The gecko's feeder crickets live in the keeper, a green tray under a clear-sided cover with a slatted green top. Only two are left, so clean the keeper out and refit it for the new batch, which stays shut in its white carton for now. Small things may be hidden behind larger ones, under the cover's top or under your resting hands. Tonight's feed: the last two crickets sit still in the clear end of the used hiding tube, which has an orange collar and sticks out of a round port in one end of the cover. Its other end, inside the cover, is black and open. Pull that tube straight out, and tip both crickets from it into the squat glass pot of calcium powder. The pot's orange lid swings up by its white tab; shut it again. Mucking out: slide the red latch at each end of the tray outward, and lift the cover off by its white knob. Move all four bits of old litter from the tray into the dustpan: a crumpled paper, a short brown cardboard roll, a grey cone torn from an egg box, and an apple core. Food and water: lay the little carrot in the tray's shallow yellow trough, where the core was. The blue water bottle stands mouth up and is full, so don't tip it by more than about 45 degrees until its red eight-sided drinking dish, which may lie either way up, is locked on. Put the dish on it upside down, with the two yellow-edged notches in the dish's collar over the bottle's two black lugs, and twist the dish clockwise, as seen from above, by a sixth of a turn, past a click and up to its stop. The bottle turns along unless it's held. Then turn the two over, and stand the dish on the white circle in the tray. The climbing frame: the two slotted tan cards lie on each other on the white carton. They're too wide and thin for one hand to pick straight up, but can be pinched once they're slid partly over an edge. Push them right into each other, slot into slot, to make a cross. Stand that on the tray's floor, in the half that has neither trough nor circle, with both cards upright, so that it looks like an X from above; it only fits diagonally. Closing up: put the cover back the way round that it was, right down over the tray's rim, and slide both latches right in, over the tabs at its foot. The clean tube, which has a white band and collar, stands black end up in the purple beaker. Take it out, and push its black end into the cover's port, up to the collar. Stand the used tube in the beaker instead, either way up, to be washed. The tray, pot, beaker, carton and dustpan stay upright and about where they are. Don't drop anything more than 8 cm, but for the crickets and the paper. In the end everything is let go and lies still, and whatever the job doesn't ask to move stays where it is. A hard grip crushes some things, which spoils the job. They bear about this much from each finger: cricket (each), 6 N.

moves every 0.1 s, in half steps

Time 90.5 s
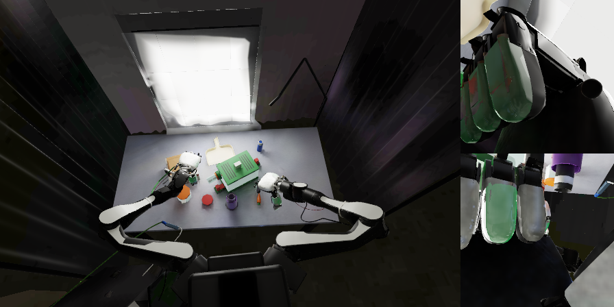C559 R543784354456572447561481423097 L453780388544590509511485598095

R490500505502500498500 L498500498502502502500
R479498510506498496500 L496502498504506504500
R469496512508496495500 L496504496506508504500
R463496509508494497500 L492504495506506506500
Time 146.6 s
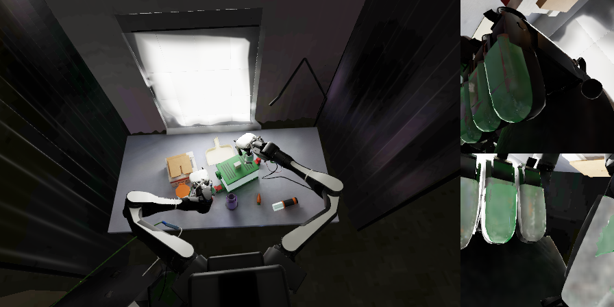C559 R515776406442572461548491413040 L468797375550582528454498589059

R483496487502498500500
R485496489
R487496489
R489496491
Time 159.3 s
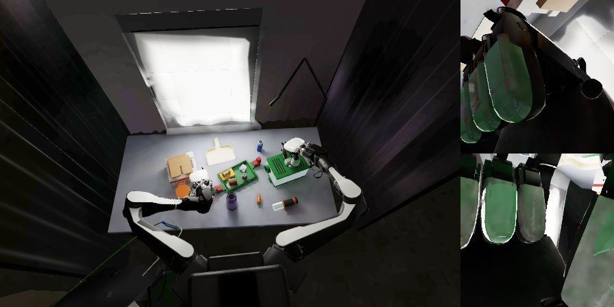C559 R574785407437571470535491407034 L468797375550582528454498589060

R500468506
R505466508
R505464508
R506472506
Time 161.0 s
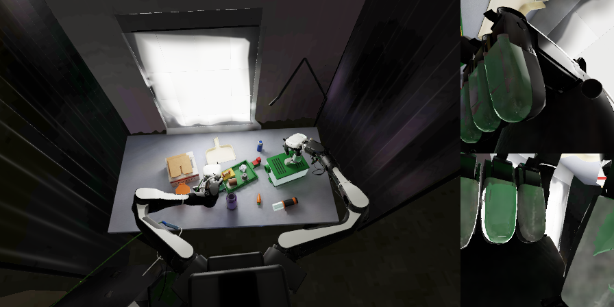C559 R575778408437572471535493406034 L484799383554582516479495598060

L572502528504532502500
L558500523504524500500
L561502521502526498491
L564504523504532502491
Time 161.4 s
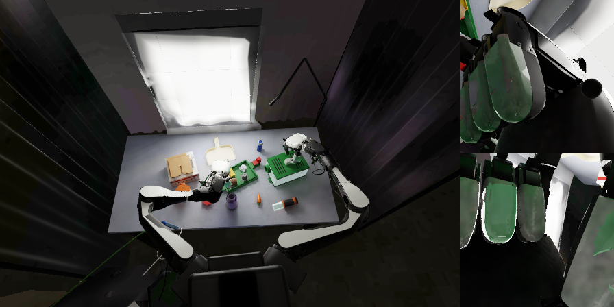C559 R575778408437572471535493406034 L495799388555583508497492600056

L568506527504538502491
L570506526504538500495
L547508516502524500500
L537508515502520500500
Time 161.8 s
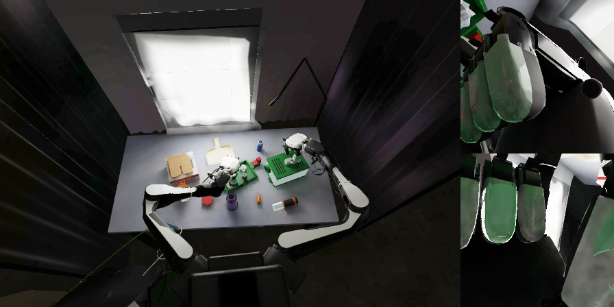C559 R575778408437572471535493406034 L505800392555583498518490598050

L537508515502522500500
L537508517502522502500
L527506512502516500500
L523504510502514500500
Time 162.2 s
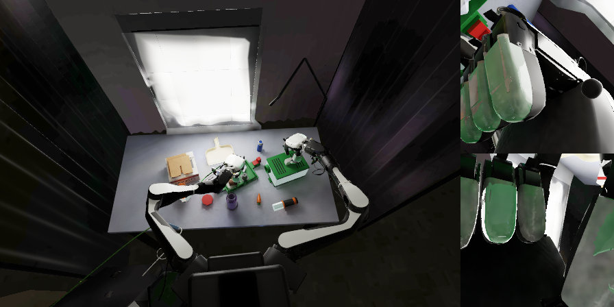C559 R575778408437572471535493406034 L510801394554584493530489595050

L519506508502512502500
L517506507500512502500
L519504508500512500500
L519504508502512500500
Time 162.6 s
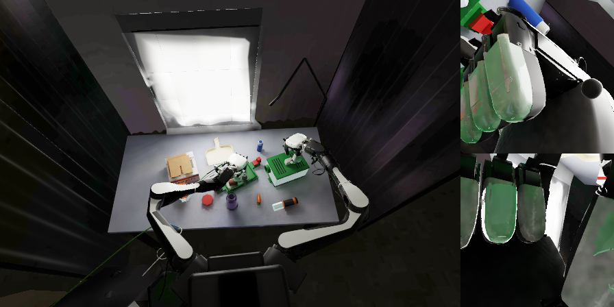C559 R575778408437572471535493406034 L512802395553584489536489592050

L517506507502510502500
L516506505500508502500
L512502503
L508500503
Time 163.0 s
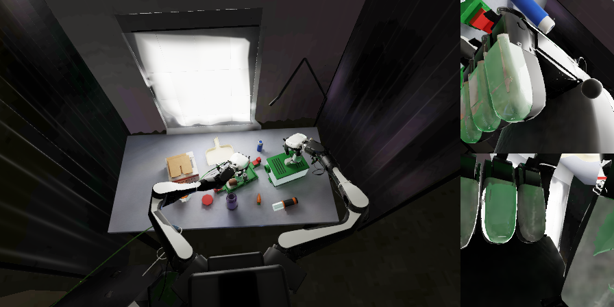C559 R575778408437572471535493406034 L514803396552585487541489590050

L504500502
hold
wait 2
L504514500502502500500
L504526500502504500500
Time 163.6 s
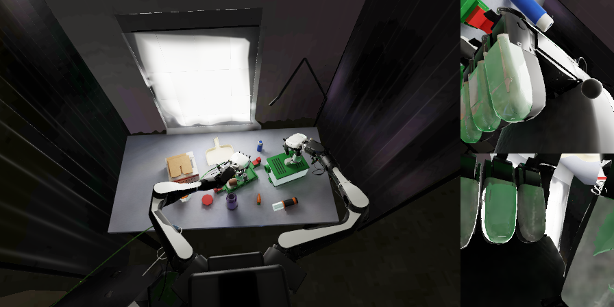C559 R575778408437572471535493406034 L515803397552585488542487590050

L502534498
L500530496
L502524498
L502518500
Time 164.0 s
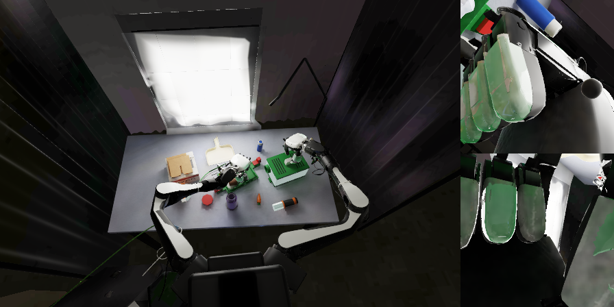C559 R575778408437572471535493406034 L515807397552585487543487590050

L502520500
L502520498
L502520498498502502500
L502518498
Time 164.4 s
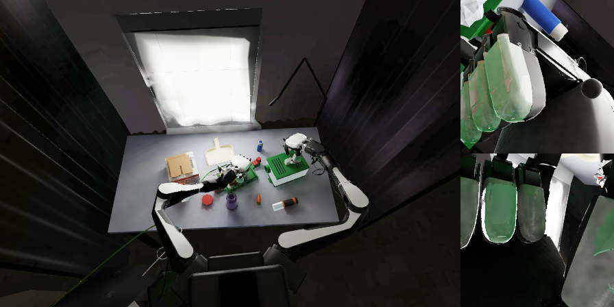C559 R575778408437572471535493406034 L516810397551585487543488589050

L500510500500500500460
L500506498500500500460
L500504498500500500464
L500502498500500500480
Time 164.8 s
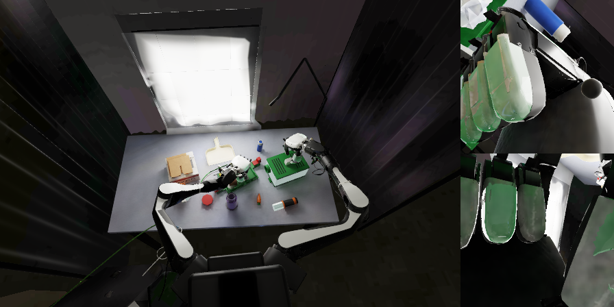C559 R575778408437572471535493406034 L516811397551585486544488589024

L500502498500500500480
L498502500500500500480
hold
hold
